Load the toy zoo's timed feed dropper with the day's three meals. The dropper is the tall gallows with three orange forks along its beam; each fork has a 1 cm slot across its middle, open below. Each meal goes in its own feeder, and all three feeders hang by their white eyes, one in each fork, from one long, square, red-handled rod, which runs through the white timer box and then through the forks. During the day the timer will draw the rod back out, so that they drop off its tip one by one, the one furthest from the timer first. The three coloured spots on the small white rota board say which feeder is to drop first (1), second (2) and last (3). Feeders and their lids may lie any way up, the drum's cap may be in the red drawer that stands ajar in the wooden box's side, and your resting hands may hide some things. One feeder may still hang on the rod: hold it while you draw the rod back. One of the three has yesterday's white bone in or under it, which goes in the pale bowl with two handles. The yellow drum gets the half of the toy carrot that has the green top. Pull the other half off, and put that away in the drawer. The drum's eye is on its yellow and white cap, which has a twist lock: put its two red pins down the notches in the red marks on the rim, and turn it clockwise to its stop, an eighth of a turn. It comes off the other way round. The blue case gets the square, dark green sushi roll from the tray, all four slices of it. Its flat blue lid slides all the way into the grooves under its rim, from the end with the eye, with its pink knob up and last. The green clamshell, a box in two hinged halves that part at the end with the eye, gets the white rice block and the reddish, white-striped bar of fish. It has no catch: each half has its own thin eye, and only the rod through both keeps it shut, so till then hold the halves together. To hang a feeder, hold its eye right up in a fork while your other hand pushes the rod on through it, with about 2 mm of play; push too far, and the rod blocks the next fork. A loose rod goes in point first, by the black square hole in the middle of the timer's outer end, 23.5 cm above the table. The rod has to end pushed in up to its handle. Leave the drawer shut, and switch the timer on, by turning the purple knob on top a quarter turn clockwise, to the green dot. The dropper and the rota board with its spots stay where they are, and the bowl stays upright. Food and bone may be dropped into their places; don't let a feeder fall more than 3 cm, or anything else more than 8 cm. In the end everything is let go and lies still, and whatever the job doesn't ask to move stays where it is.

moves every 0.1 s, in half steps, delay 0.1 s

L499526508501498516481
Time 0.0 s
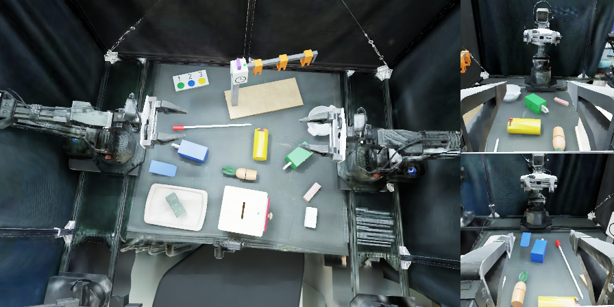C574 R546680315401492508508495600065 L466683324600494496504501600065

L495550514502494532481
L493564520503492542489
L491562521503492542500
L491558523503492542500
L489558523501494542500
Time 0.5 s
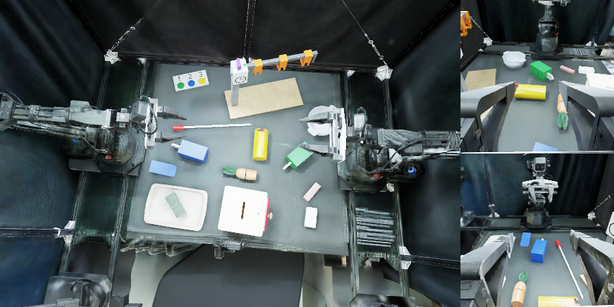C574 R546680315401492508508495600065 L465697327598521500500500600046

L487560523501494544500
L487562521499494544500
L485560521499496544500
L485560523501496544500
L484560529501496542500
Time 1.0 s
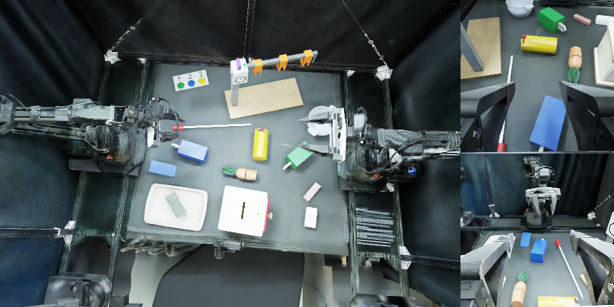C574 R546680315401492508508495600065 L461712331585553504496498600046

L482562529501496544500
L480562535499496544500
L478562535499498544500
L488536527500498526500
L486534527500498524500
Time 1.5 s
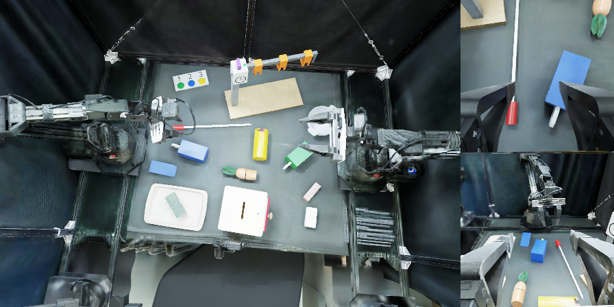C574 R546680315401492508508495600065 L456728338561579506495496600046

L480542529500500530500
L486532527500498524500
L484534529500498524500
L478540531498500528500
L482532529499500522500
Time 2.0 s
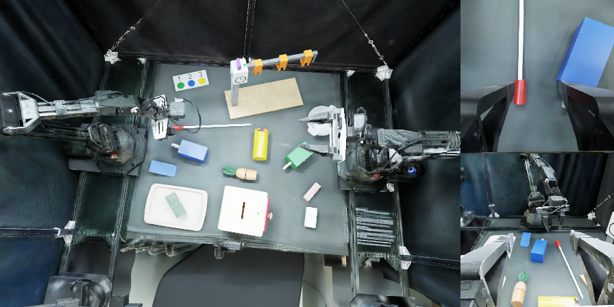C574 R546680315401492508508495600065 L451738343543590506495496600046

L484528527499500518500
L485526523499500516500
L483526523499500516500
L489520521499500514500
L495510516501500508500
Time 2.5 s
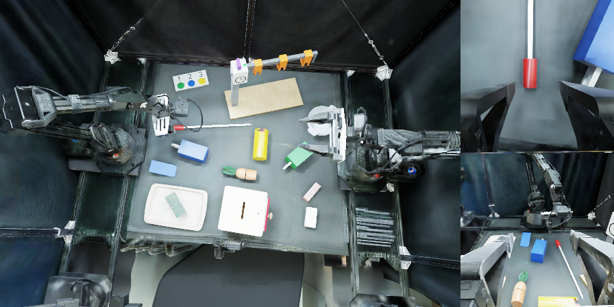C574 R546680315401492508508495600065 L445747348527596504495498600046

L503508510
L506508508
L508510507502502500500
L506512506
L504512506
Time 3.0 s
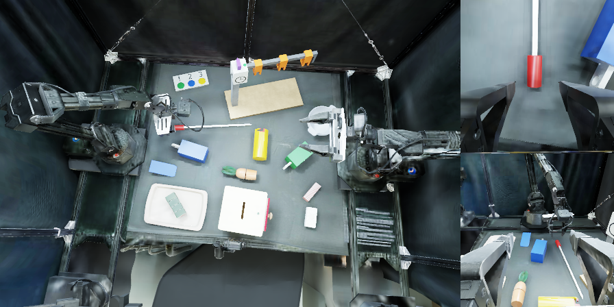C574 R546680315401492508508495600065 L445750349524597504495498600046

L504512504
L502510502
L500506500
hold
hold
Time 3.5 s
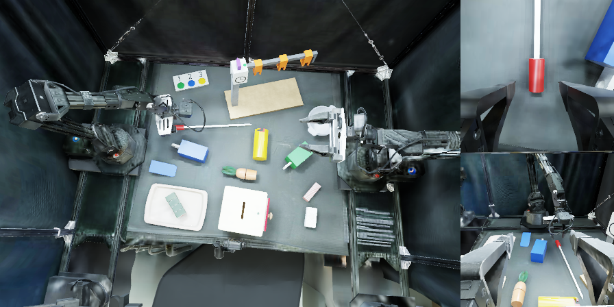C574 R546680315401492508508495600065 L446752350524597504495497600046

hold
L502512500
L506524502
L504520502
L504518500
L504518500
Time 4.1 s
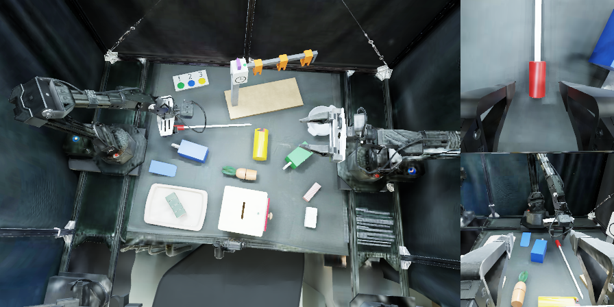C574 R546680315401492508508495600065 L447755350524597504495497600046

L506520500
L504514500
L504512498
L504512498
L502516498
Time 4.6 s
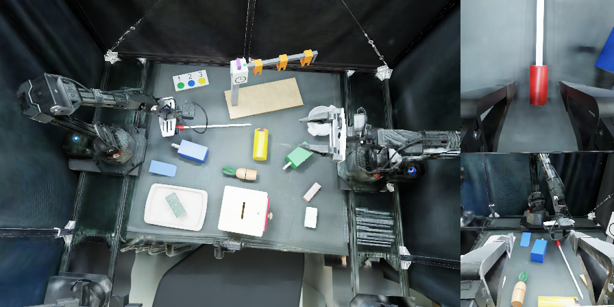C574 R546680315401492508508495600065 L448758351524597504494497600046

L504516498
L502512498
L502504498
hold
hold
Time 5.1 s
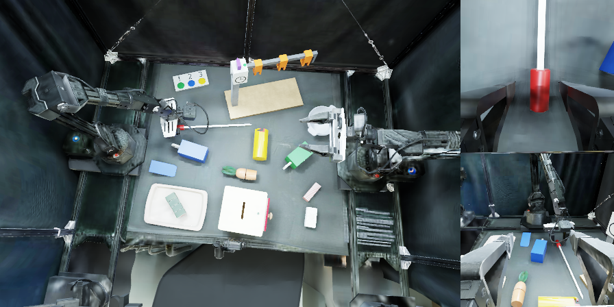C574 R546680315401492508508495600065 L448761351524597504494497600046

L500500496
L500500496
L500500496
L500500496
L500500496
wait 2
L500500500500502500460
L500500500500500500460
L500500500500500500468
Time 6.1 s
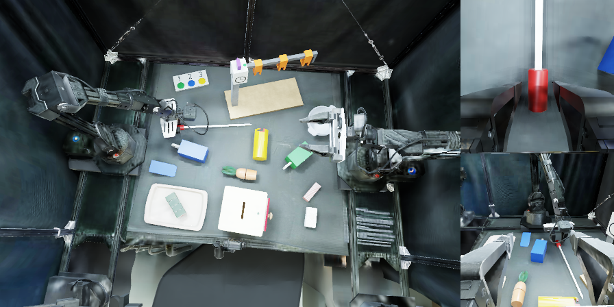C574 R546680315401492508508495600065 L448761351524597504495497600025

L500500500500500500482
L500500500500500500482
L500500500500500500482
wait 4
L500480500
L500460500
L494440504500498500490
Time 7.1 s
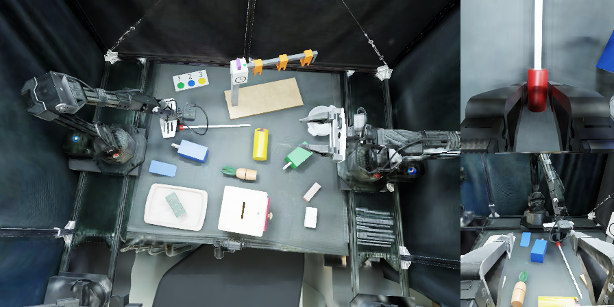C574 R546680315401492508508495600065 L447760350523597503496498600019

L493428510500498500490
L471410520496496500490
L450396527492494503490
L440384532492492499490
L438380528492492497490
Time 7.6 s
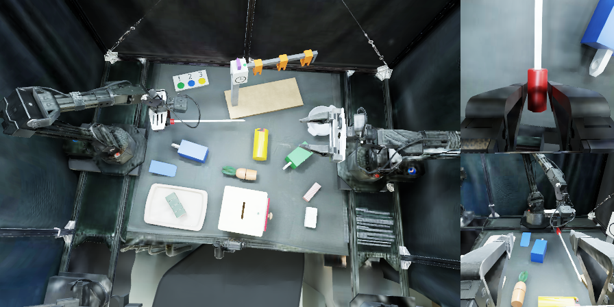C574 R546680315401492508508495600065 L440743351520598499496502600019

L440378530497490492490
L442378530501488490490
L448388525503486492490
L451398523506484494490
L455408519508484494490
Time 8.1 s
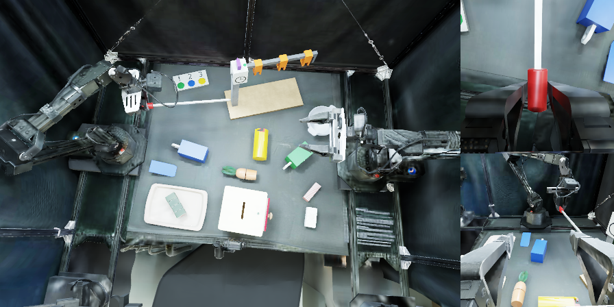C574 R546680315401492508508495600065 L426720356524597499489503599019

L455414519510482495490
L477440517508486497490
L499464514506492498490
L513478513
L517480513
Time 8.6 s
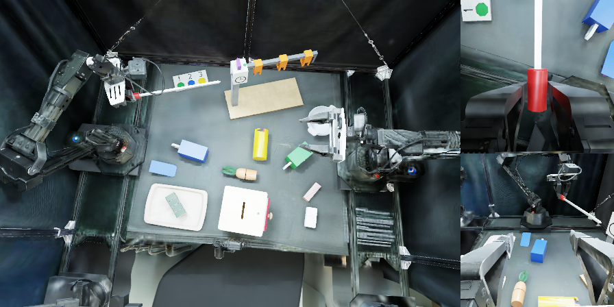C574 R546680315401492508508495600065 L419708358526596506481499598019

L517484513
L513488511
L509490509
L507490510
L505490510
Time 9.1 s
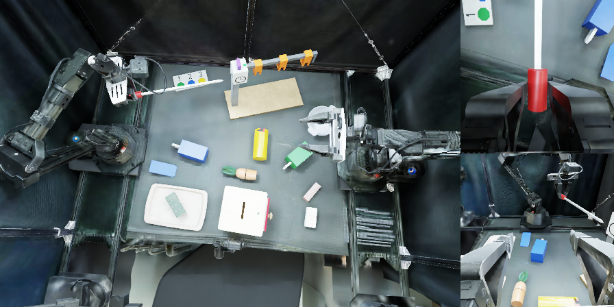C574 R546680315401492508508495600065 L421707359526596506481498598019

L505490510
L505490508
L505490508
L505490510
L505490510
L505490508
L505490508
L505490508
L505490508
L505490508
L505490508
L505490508
L505490508
L505490508
L505490508
L502494506
L502498504
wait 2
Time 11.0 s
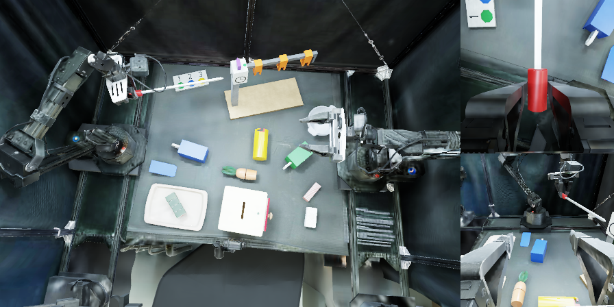C574 R546680315401492508508495600065 L421706360526596507481498598019

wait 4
L506498502496498498490
L512498503492498497490
L516500503490498497490
L516500503492498497490
L510500501494500496490
L512500501
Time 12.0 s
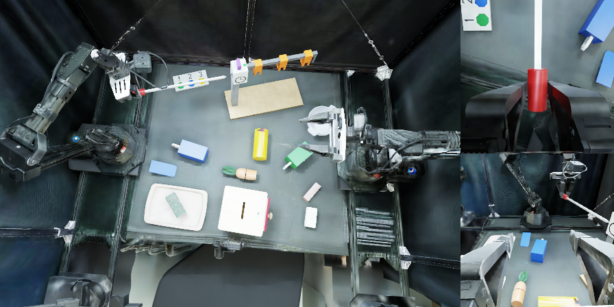C574 R546680315401492508508495600065 L424706360528596502480503598019

L512498503
L510498501
L508498499
L504500498
hold
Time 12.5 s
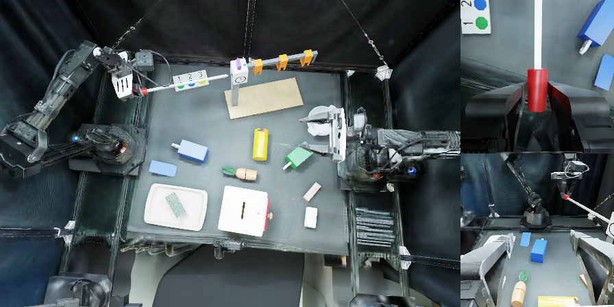C574 R546680315401492508508495600065 L426706361529596501480505598019

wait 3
L508498497
L512498499
L516498501
L516498503
L514500503
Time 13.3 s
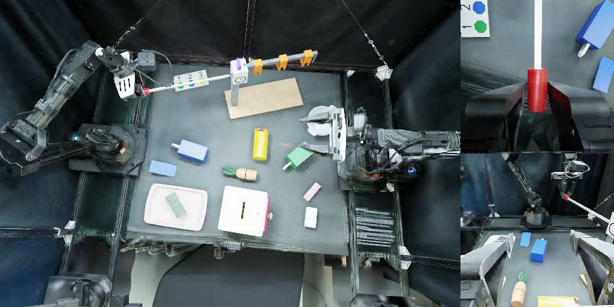C574 R546680315401492508508495600065 L428705361529596501480505598019

L514500503
L514498503
L514498505
L510498503
L504500502
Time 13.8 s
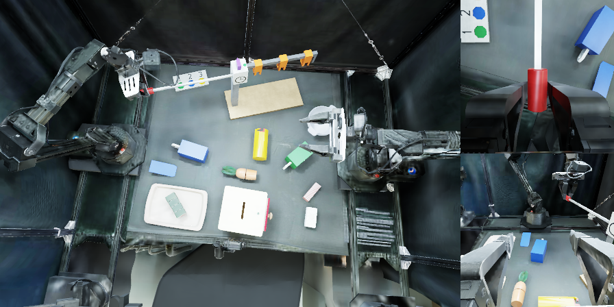C574 R546680315401492508508495600065 L431705361529596501480505598019

hold
hold
hold
R493526484494496494479 L506498504
R486550469487492489479 L514498503
R481566453481488485488 L520500505
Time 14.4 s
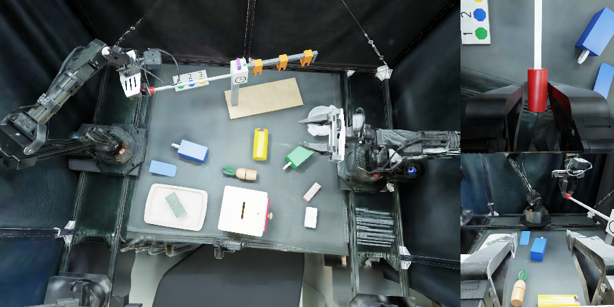C574 R546683314400495508508497600051 L432705362529596501480505598019

R488546463483492489500 L514500503
R488546463487494487500 L514500503
R485554459487494483500 L516498503
R483566447485492479500 L520500505
R490546463487496485500 L514498503
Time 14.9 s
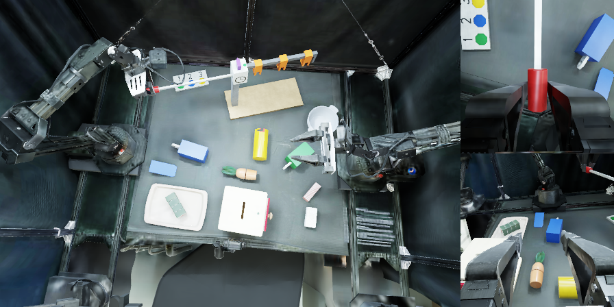C574 R542695306400507503503506600045 L436705362529596501480505598019

R491546460491498483500 L516498505
R489552455493498478500 L520498505
R489546453493496480500 L520498505
R487542449495498480500 L522498507
R487542447497500480500 L526498506
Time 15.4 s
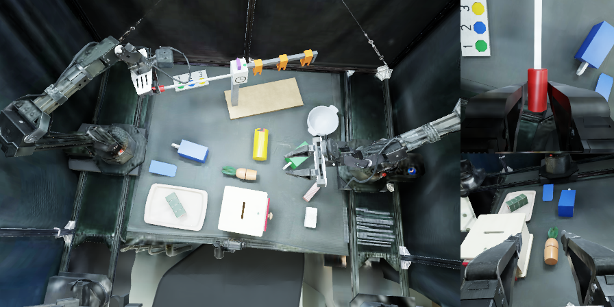C574 R540708297403524501504511599045 L440705363529596501480505598019

R488540439497498478500 L530498506
R488536439499500478500 L533496508
R490532441499500480500 L520498505
R494530440499500482500 L508498503
R494526444501502484500
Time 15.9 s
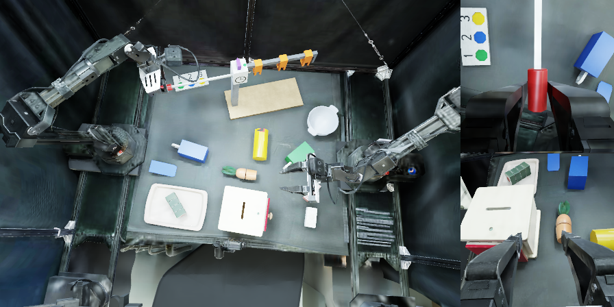C574 R538720287409541502507510599045 L446706365529596500480506598019

R496526444501502484500
R498524444503500486500
R500522444501500486500
R502520444501502486500
R504520444501502486500
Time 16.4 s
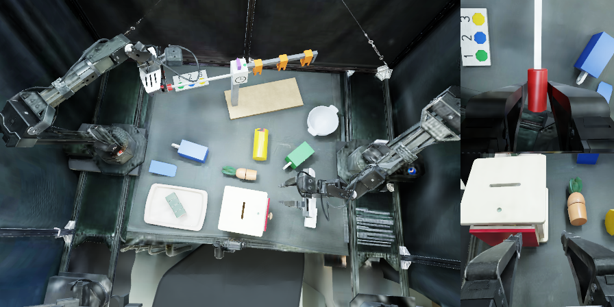C574 R538729277416554506511505599045 L446706365529596501480505598019

R507522445503502486500
R507520445503502486500
R509518445501502486500
R509518445501502488500
R505506460500500494500
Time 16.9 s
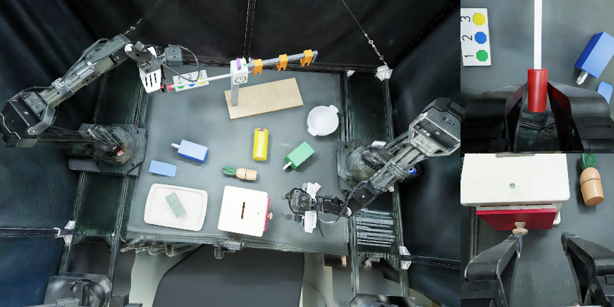C574 R540737268425565512516499599045 L446706365529596501480505598019

R504504464500500494500
R504506464500500494500
R504506462500500494500
R504498470
R496496476
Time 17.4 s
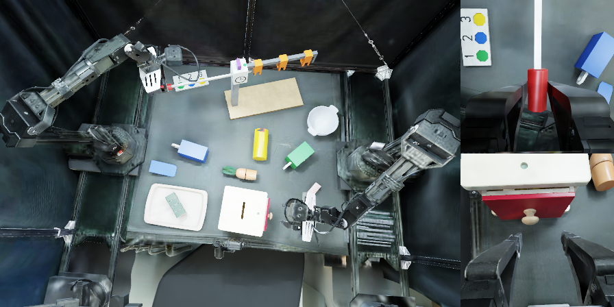C574 R542741263430570516518496598045 L446705365529596501480505598019

R491496483496496502500
R487496483496496502500
R485496487494496502500
R483496489496498504500
R483496491
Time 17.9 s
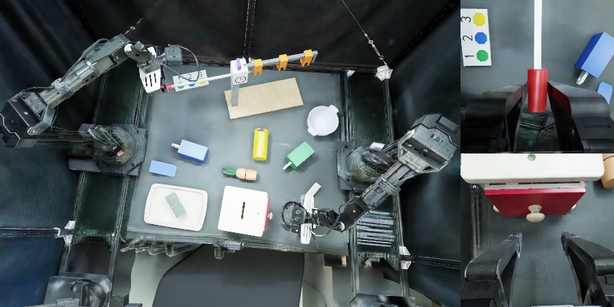C574 R541744261431571516517495598045 L446705365529596501480505598018

R487492489496498504500
R489486491494498504500
R491484491494500504500
R493484490496500504500
R493484490494498504500
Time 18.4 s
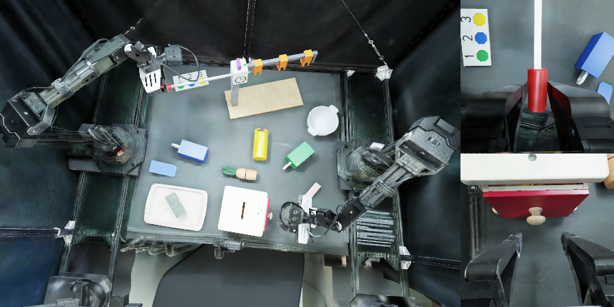C574 R540746261431571516517495598045 L446705365529596501480505598018

R493484488494498504500
R493482490494498504500
R494482492496500504500
R493482490496498504500
R493482490496498504500
R495484490496498504500
R493484490494500504500
R493482490494498504500
R495484490496498504500
R493482490496498504500
R493482490496498504500
R495484490496498504500
R494484492496500504500
R494484492496498504500
R493484490496498504500
R495482490494498504500
R495482490494498504500
R493482490496498504500
R493482490496498504500
R495484492
R495484492496500504500
R495484492
R494482492496498504500
R493482490494498504500
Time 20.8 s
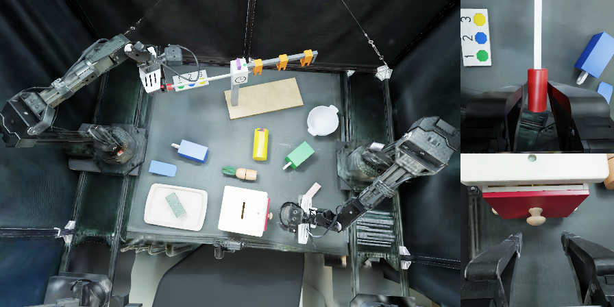C574 R540746261431571516517495598045 L446705365529596501480505598018

R495484490496498504500
R495484490496498504500
R495482490496498504500
R493482490494498504500
R493484490496498504500
R495484490496498504500
R495482490496498504500
R485490491496498504500 L500498500500500500526
R474498494496498504500 L500500500500500502526
R468504494494500504500 L500500500500500500521
